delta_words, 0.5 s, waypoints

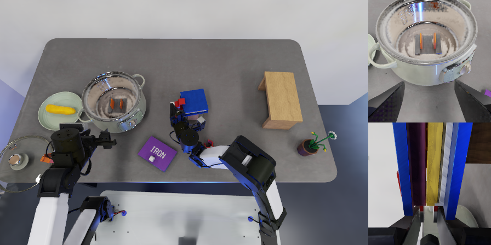R -47 730 399, -36 1 93, 1 100 -1, 16. L -290 651 260, -1 64 76, 100 0 1, 56. Camera 855, 0 91 41, 100 0 0

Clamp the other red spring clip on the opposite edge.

R right 4 away 1 tipleft 1 open 28 L right 0 tipaway 0 open 1
